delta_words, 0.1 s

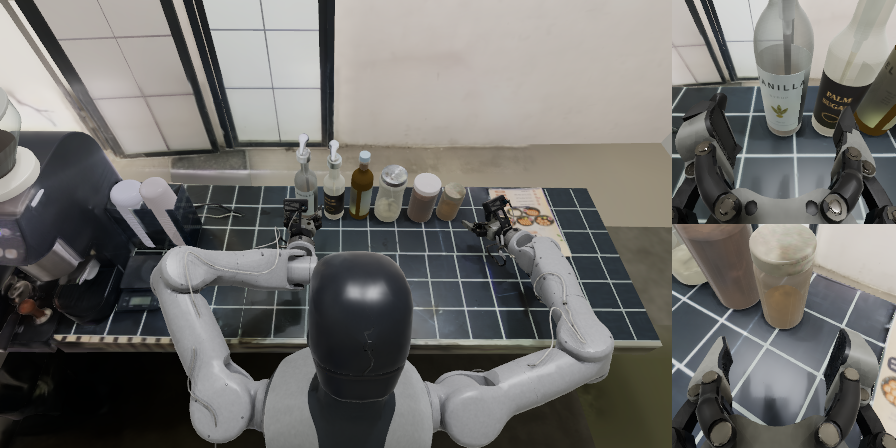R 469 1008 730, -46 38 80, 87 0 50, 90. L -87 955 724, 0 14 99, 100 0 0, 90. Camera 1117, 1 82 57, 100 -1 0

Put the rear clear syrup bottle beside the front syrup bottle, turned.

R right 0 tipaway 0 open 1 L up 2 near 5 tipaway 0 open 1
